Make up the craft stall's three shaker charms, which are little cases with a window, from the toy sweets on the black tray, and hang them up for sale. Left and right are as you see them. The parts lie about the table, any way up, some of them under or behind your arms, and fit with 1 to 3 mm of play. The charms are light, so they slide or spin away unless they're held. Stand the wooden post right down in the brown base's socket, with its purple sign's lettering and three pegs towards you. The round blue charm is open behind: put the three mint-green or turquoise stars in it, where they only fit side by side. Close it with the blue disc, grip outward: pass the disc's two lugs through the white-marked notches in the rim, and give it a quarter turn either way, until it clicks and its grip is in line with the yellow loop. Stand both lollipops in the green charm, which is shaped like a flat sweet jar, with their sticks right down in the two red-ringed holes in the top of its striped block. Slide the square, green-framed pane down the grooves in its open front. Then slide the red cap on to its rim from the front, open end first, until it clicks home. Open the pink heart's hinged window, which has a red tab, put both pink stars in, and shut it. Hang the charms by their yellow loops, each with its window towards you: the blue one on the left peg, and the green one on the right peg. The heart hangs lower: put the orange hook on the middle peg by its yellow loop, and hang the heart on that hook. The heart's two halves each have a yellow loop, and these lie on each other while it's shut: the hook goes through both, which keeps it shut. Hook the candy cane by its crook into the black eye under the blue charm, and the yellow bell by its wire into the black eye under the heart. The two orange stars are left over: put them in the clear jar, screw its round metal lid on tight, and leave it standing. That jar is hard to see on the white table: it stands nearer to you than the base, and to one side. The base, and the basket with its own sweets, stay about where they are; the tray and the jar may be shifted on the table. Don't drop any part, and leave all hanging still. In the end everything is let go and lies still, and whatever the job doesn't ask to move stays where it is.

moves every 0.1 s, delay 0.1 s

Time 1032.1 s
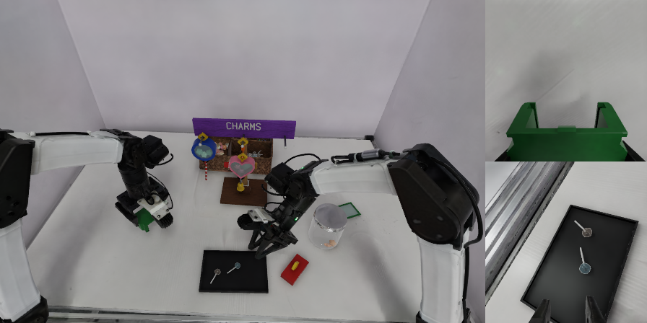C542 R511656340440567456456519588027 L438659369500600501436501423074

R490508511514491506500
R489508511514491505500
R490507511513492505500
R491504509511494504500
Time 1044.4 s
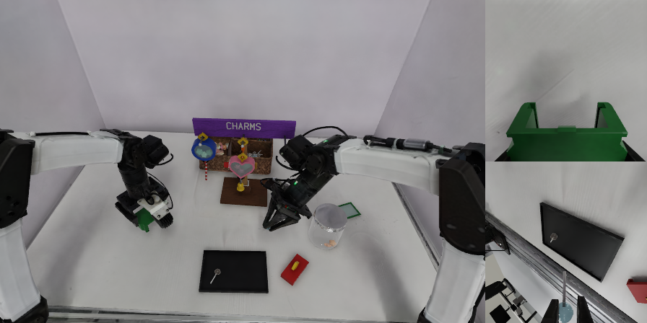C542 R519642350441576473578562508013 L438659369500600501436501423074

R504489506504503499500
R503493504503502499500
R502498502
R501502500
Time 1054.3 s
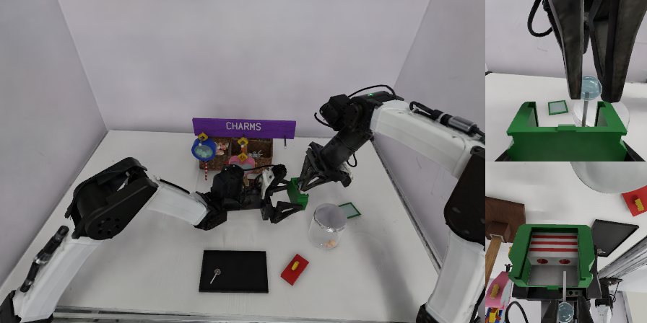C542 R540626371448585493518503402013 L541638374598506517517502402074

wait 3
R500503500
R500504500
R501505501499501500500
R502504502
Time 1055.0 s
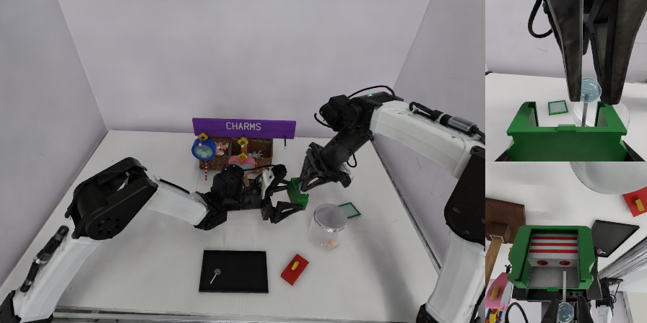C542 R540627371448585493517502402013 L541638374598506517517502402074

R502504502
R501504502
R500505501
R499504500
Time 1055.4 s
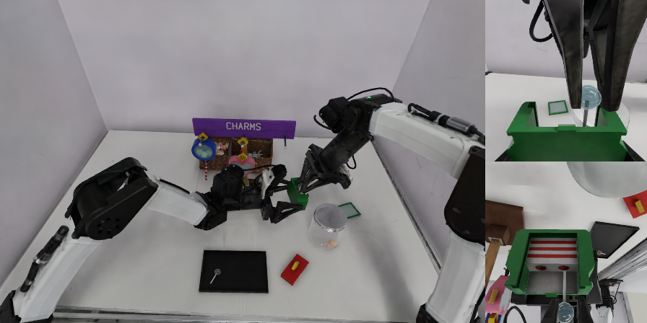C542 R540628371448585493517502401013 L541638374598506517517502402074

R499505501
R499504501
R499505501
R499507501
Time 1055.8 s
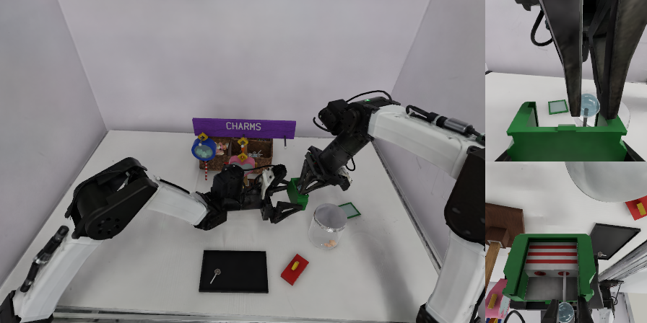C542 R540630371448585493517502401013 L541638374598507518517501402074

R499506500
R499504500 L500496500
L500496500
L500496500
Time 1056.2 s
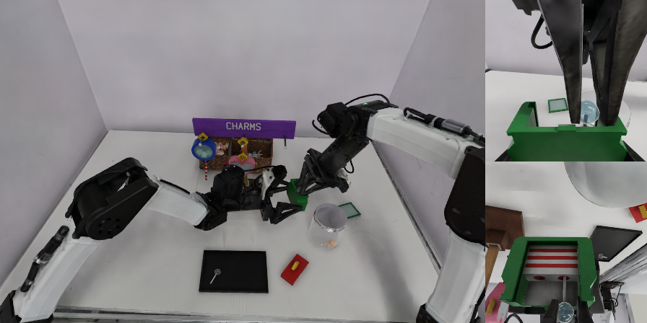C542 R540631371448585493516502401013 L541639374598507518517501402074

L500496500
L500496500
L500497500
L500497500
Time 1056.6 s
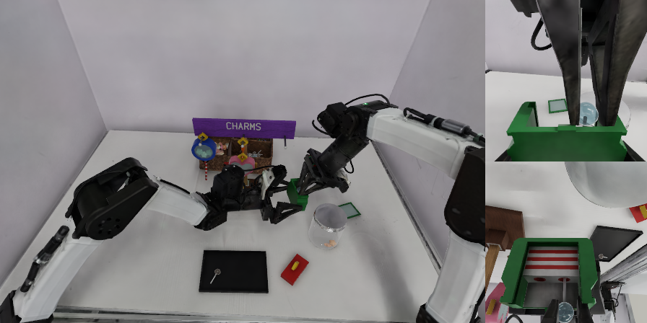C542 R540631371448585493516502401013 L541638374598506518517501402074

L500497500
L500498500
L500498500
L500498500
L500498500
L500498500
L500498500
L500498500
L500498500
R500500500500500500506
R500500500500500500506
R500500500500500500505
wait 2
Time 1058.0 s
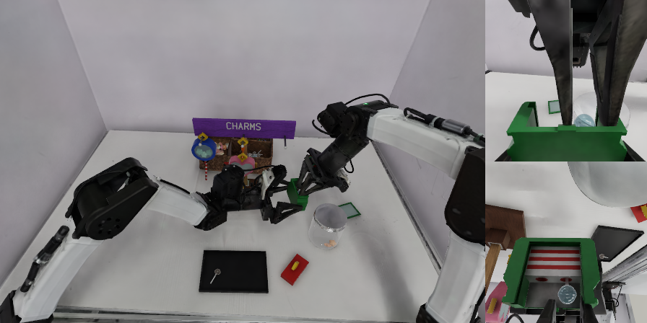C542 R540631371448585494516503401018 L541638374598506517517501402074

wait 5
R502490500
R504480501
R505470501
R505464502
R505476501 L499503500
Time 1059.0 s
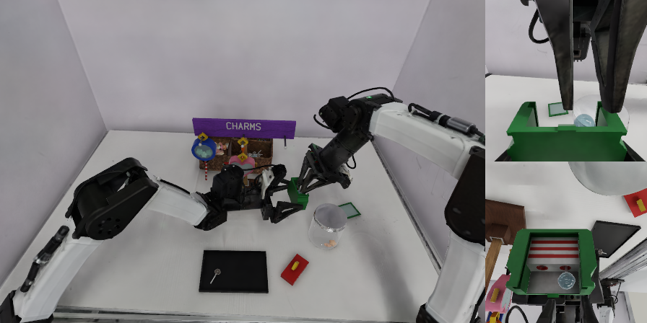C542 R540626371448585494516503401018 L541637374598505517517502401074

R504488500 L499503500
R503498500 L499503500
R502499503 L499503500
R501498505 L499503500
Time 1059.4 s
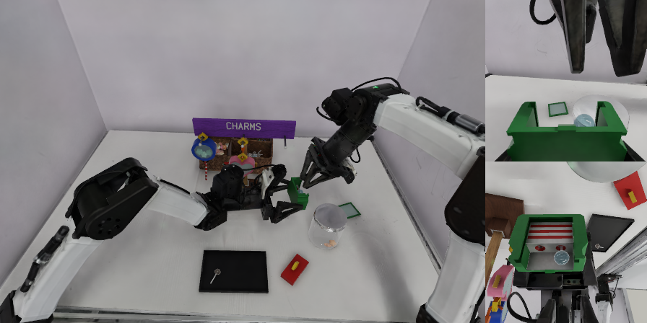C542 R541622370448585492516501401018 L541637374598505517517502401074

R501498506 L499503500
R500498506 L499503500
R501500506 L500503500
R501502504 L500502500
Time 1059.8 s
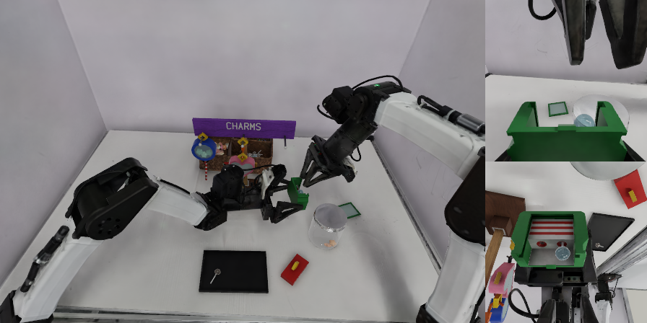C542 R541620370448585493517503401018 L541638374598505517517502401074

R501504503
R500503501
hold
hold
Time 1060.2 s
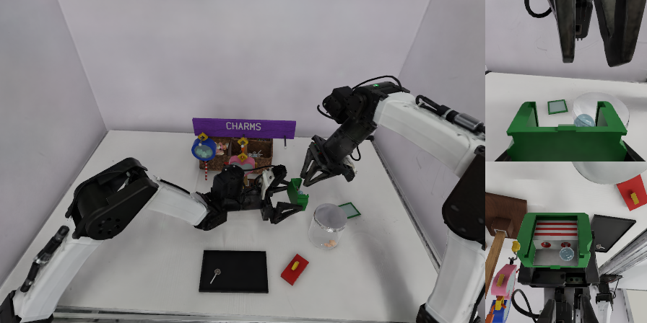C542 R541621371448585493517502401018 L541638374598506517517501401074

hold
R496501496502496500500 L485498500498497503500
R493503492504490501500 L470498499495494506500
R490505489506486501500 L456497499492491509500
R492505490505488501500 L466490501495492505500
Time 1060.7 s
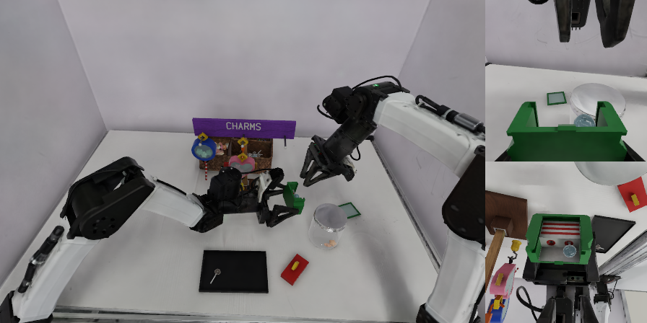C542 R541621371448585493521505402018 L535641371597514519520498402074

R491506488505486501500 L464486504495491505500
R491506487507485501500 L462492502493490506500
R490507486508483502500 L454503497490490510500
R490507485508482502500 L451502497489489511500
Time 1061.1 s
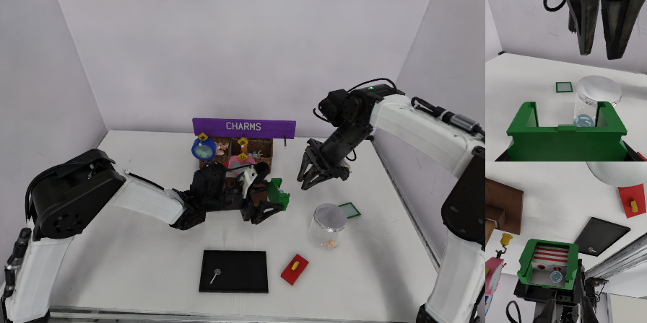C542 R539623369449585490532508406018 L525637371595519526527496404074

R489504485510482503500 L450500499489489511500
R490501486510482503500 L450502498489489511500
R490502485510481503500 L450505497488489512500
R490499486511481504500 L449510496488489513500
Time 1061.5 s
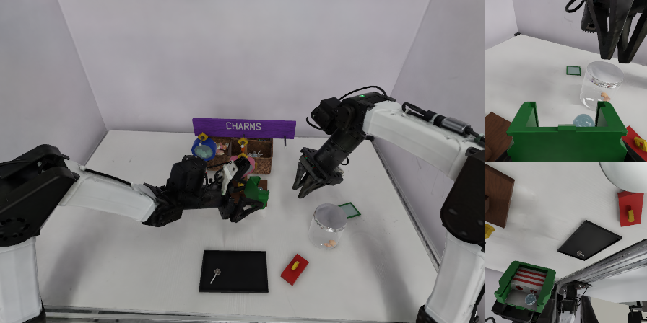C542 R537626365450585486547513412018 L511633370589529534537492408074

R490500486511481504500 L449512495487489513500
R491500485511481504500 L448513494487489513500
R490499485511481504500 L448514493486489514500
R490498485511481504500 L448515492486489514500
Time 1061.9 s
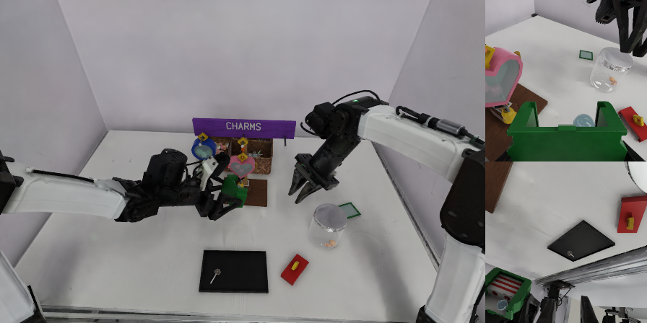C542 R534629362451585483562521424018 L495631369581542540549488414074

R490498485511481505500 L447516491486489514500
R491499485511481505500 L446518491485489514500
R491500486511481505500 L446519490485489515500
R491499486511481505500 L446519490485489515500
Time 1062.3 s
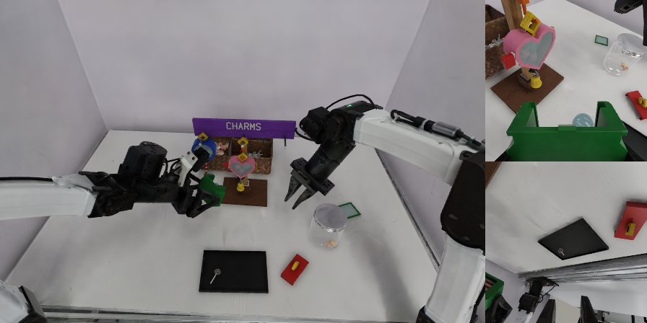C542 R532630359451585480573527437018 L480629368572553545559486421074

R490499486511481505500 L446520488484489515500
R490499486511481505500 L446519487484489515500
R490500486511481506500 L446519487484489515500
R491500487511481506500 L446516487485490515500
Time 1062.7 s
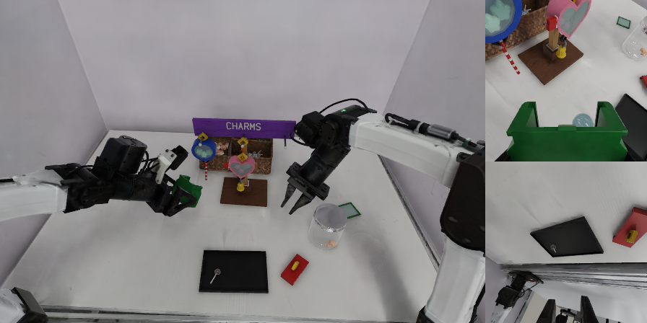C542 R529632356452585478581534453019 L465630365560565546570485430074

R491500487510481506500 L448512488486490514500
R491499487511481506505 L449508489487491514500
R490499487510481506505 L450503490488492513500
R490501487510481506500 L451500491489492513500
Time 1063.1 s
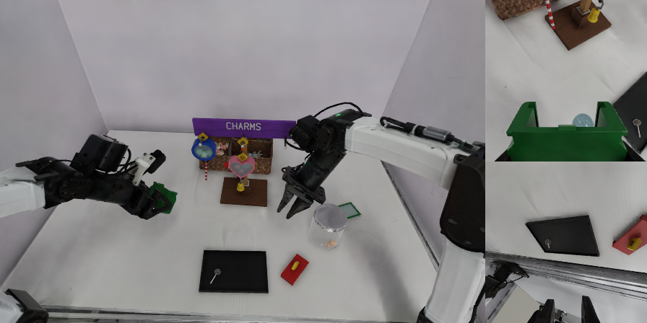C542 R527633354453585476586539467022 L451633363548576544578485439074

R490501488510481506500 L451500490488492513500
R491503488510481506500 L451501489488493514500
R491504488509481506500 L451501488487493514500
R490504488509481506500 L450501487487493513500
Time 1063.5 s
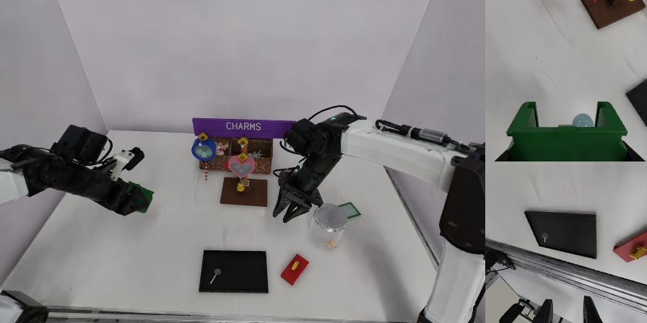C542 R525634351453585475588545485023 L436631362535584541586489449074

R490505488509481506500 L450501486487493513500
R490506488509481506500 L450501485487493513500
R490508488508482505500 L453500485487494513500
R491507490507483505500 L458500486488495512500
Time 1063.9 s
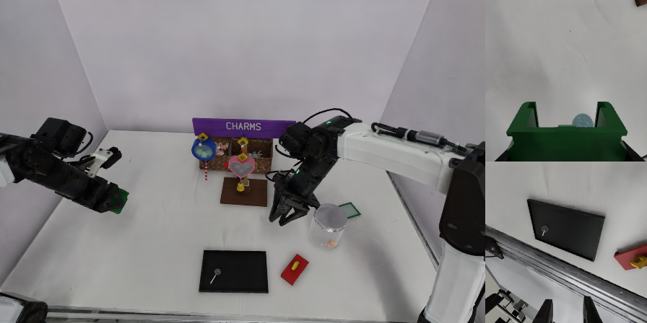C542 R522634348453584473587550505023 L419630359520591536592495461074

R492507491506485505500 L464501487489496510500
R493508492505487504500 L470504488489497508500
R494509493504489503500 L476505490489498507500
R495509493502492502500 L484504492491500505500
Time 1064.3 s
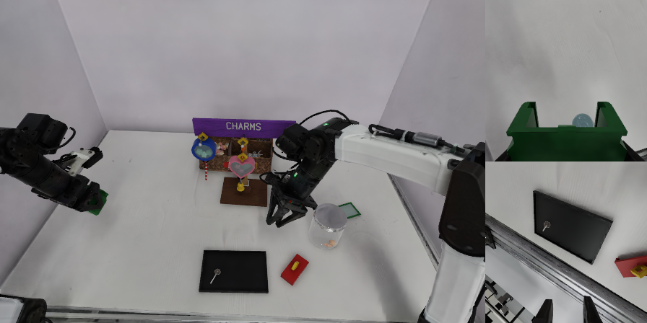C542 R521635347453584473583552518023 L409629357511594532595500467074

R493510492503489503500 L491504495492501504500
R492511491504486504500 L496505495493501502500
R490512489505483504500 L497504496494501502500
R492510490504487503500 L498504497494501501500
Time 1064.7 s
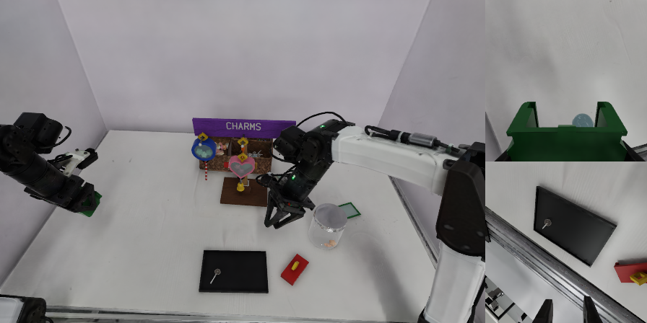C542 R519636346454584471580553528023 L407629356508595530595502467074

R492509491505487504500 L498504498494501501500
R492507493505486505500 L499504498495501501500
R491509492506484505500 L499503498497501500500
R492509492504486504500 L500501498
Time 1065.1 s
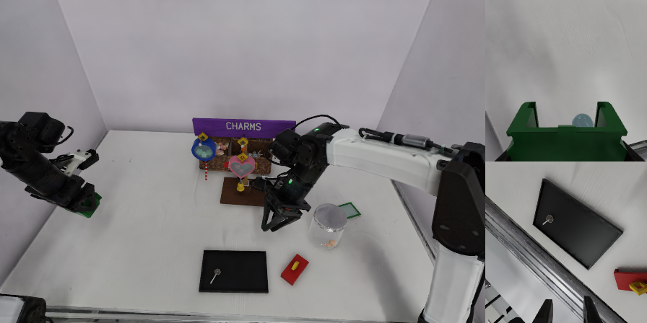C542 R518638345455584469574554539023 L406630356508596525594501466074

R493507493503490503500
R494504495502494503500
R495501497502496503500
R495501497501497502500
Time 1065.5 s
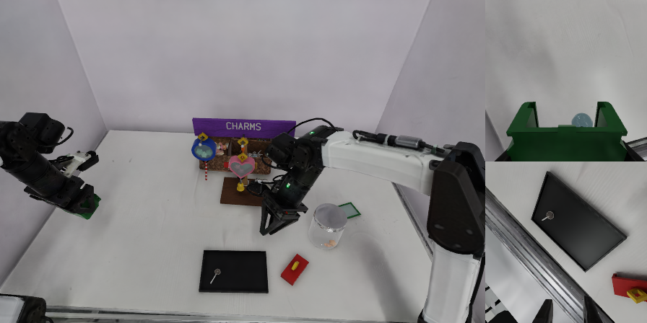C542 R517639344456584468571554545023 L406630355508597525594501466074

R496501496
R496502496
R497502497
R499502498
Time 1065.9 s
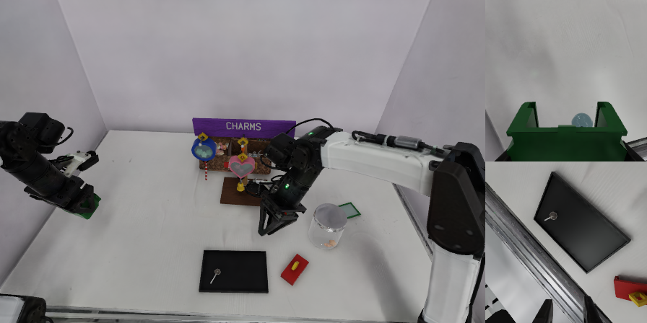C542 R516639343455583468568555548023 L406630355508597525594501466074

R501502499
R502502499
R502501500
hold
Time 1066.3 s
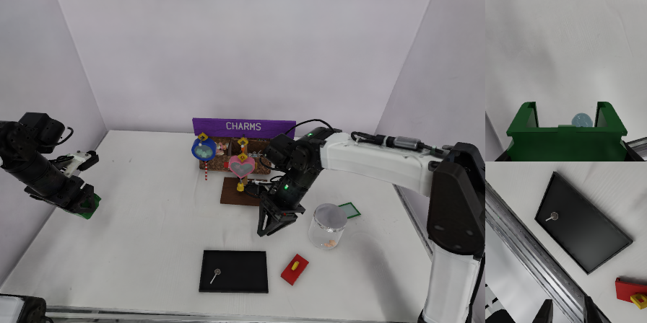C542 R516639343455583467568555547023 L406630355508597525594501466074

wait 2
R498503498503493502500
R494506496505486504500
R491508494508480506500
R488509493509477507500
R486507495510475509500
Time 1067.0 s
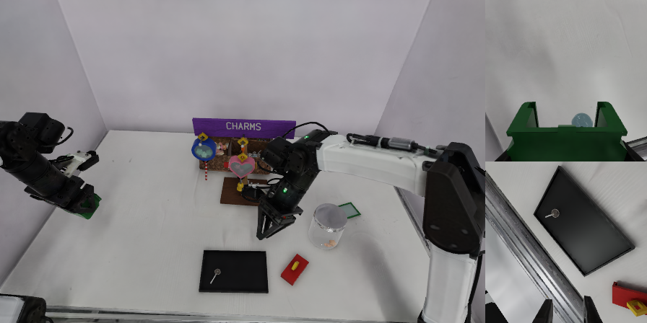C542 R515642341458583464559555559023 L406630355508597525594501466074

R485505497511474510500
R484503499511474511500
R482501501512474513500
R482499501512474513500
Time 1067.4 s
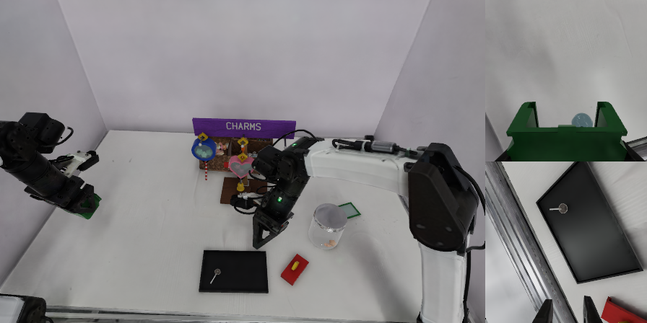C542 R512646339461583460539554575023 L406630355508597525594501466074

R482499501512473513500
R482499502511473513500
R482500501511473513500
R484500499510473513500
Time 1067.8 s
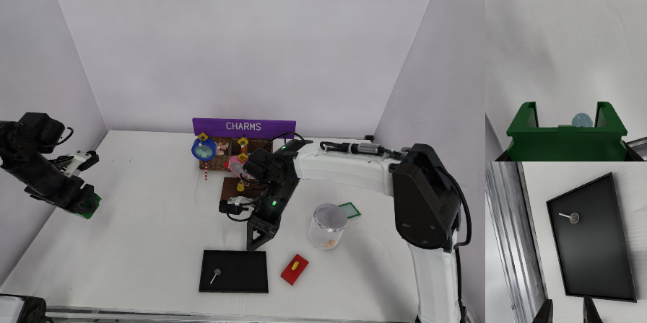C542 R508648340462583459516550585023 L406630355508597525594501466074

R486500498509474512500
R485499499509473513500
R485500499509474513500
R486500499509473513500
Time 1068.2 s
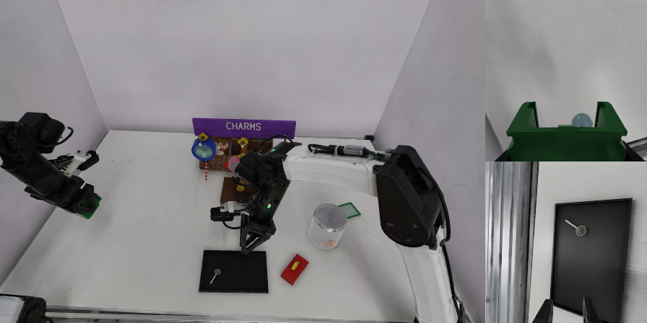C542 R504651339463582456490543590023 L406630355508596525594501466074

R486500499508474512500
R486500499508473512500
R486500499508474512500
R488501498507474512500
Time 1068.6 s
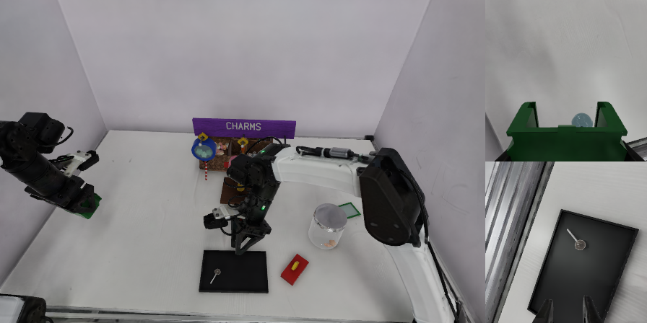C542 R500654340465582454460531586023 L406630355508596525594501466074

R488500498507474513500
R488500499507473513500
R488500499506473513500
R488500498506475512500
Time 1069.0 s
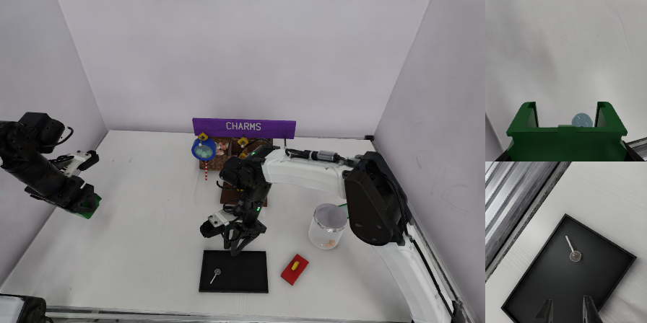C542 R496656341467582452437519575023 L406630355508596525594501466074

R491499497505477511500
R493498496503481509500
R493497497503482509500
R493497497503483508500
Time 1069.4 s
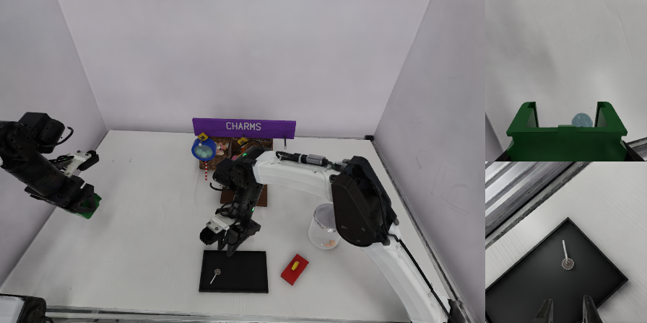C542 R493658342469581450422509562023 L406630355508596525594501466074

R493498496503483508500
R495497495501487506500
R498495495500492503500
R500494495499496501500
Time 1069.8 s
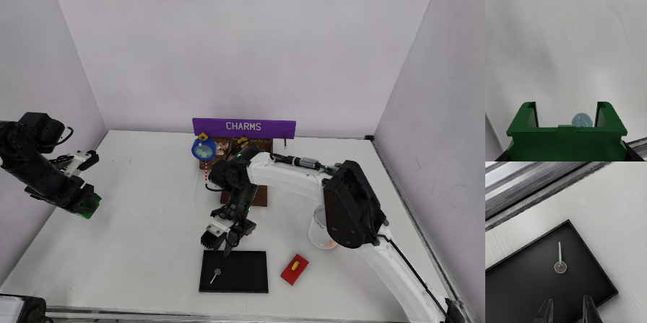C542 R492660342471581449414502551023 L406630355508596525594501466074

R500492496
R499492497
R499492497
R499494497
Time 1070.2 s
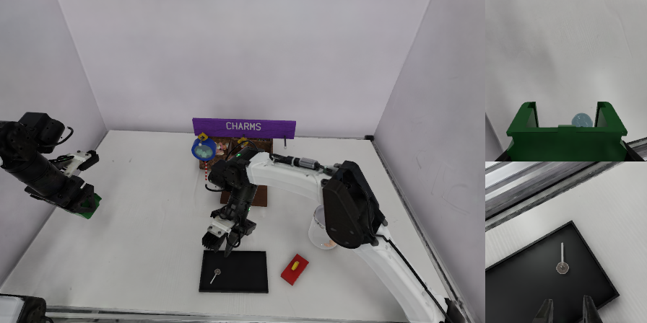C542 R491658341471581448413501550023 L406630355508596525594501466074

R500497497
R500499498
hold
hold
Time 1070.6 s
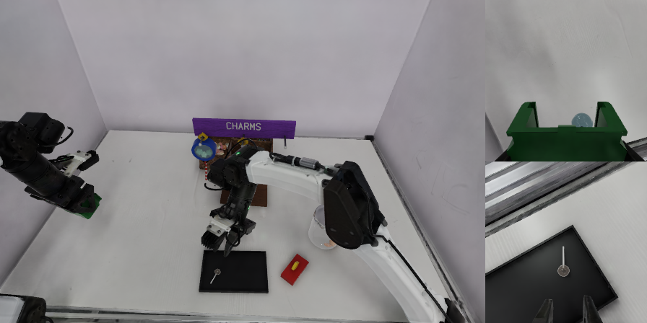C542 R491657341472580447413502550023 L406630355508596525594501466074

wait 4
R499510495500499501500
R499519491
R499519490
R498518490
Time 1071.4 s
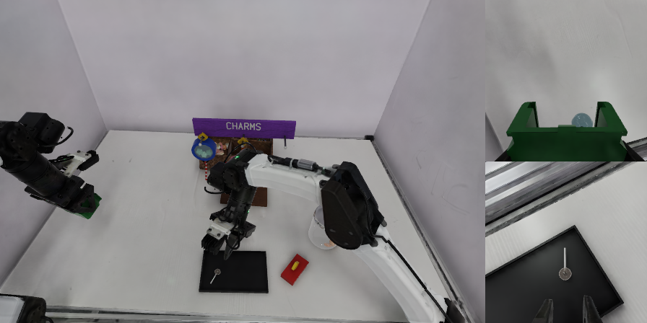C542 R492663338474579445413504549023 L406630355508596525594501466074

R494512494501499503500
R495511495
R495509496
R497511495
